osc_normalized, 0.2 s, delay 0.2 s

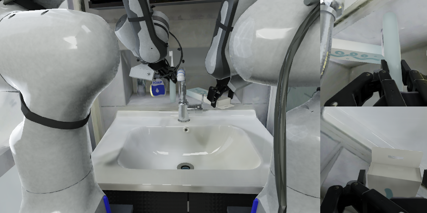R 609 -177 61, 40 1 -92, -52 83 -21, 89. L 661 31 151, 54 -46 -71, 65 76 0, 24. Camera -305 -6 375, 94 9 -34, 8 -100 -5

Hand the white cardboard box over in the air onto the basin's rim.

[0.000, 0.000, 0.000, 0.000, 0.000, 0.000, -1.00, 0.000, 0.000, 0.000, 0.000, 0.000, 0.000, 1.00]
